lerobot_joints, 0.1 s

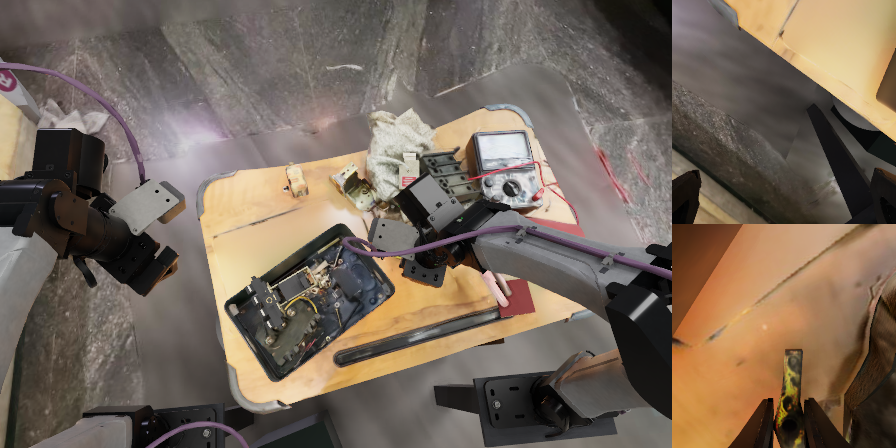R joints 34 97 48 -30 -5 -34, 245 -128 15, 11 18 -98, 93 -37 4, 15. L joints -4 81 68 -70 6 39, 258 276 159, 11 -11 -99, -69 -72 0, 88. Camera 53 21 798, 33 -3 -95, -9 -100 0
{"right_j1.pos": 34.0, "right_j2.pos": 97.2, "right_j3.pos": 48.2, "right_j4.pos": -30.0, "right_j5.pos": -4.9, "right_j6.pos": -34.1, "right_grip.pos": 16, "left_j1.pos": -4.0, "left_j2.pos": 80.9, "left_j3.pos": 67.7, "left_j4.pos": -69.8, "left_j5.pos": 6.0, "left_j6.pos": 39.5, "left_grip.pos": 99}

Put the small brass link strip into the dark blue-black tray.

{"right_j1.pos": 34.1, "right_j2.pos": 96.6, "right_j3.pos": 48.2, "right_j4.pos": -31.3, "right_j5.pos": -5.6, "right_j6.pos": -34.0, "right_grip.pos": 11, "left_j1.pos": -4.0, "left_j2.pos": 80.9, "left_j3.pos": 67.7, "left_j4.pos": -69.8, "left_j5.pos": 6.0, "left_j6.pos": 39.5, "left_grip.pos": 100}
